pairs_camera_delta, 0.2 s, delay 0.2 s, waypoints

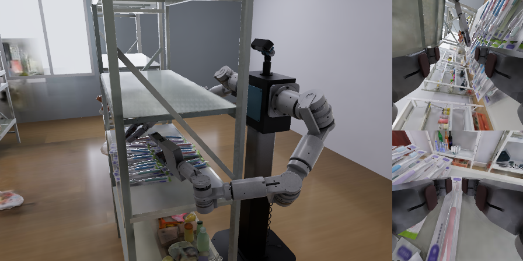R -455 60 1911, -67 70 -26, -59 -27 76, 36. L -196 70 1414, -49 -26 83, 21 89 40, 102. Camera 733, 0 -94 -34

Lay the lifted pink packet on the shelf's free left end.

R: position x=+0 y=+3 z=+0 rotation rx=-0.1 ry=+0.2 rz=-0.3 grip=-1 | L: position x=+0 y=+0 z=+0 rotation rx=-0.8 ry=+0.1 rz=+0.2
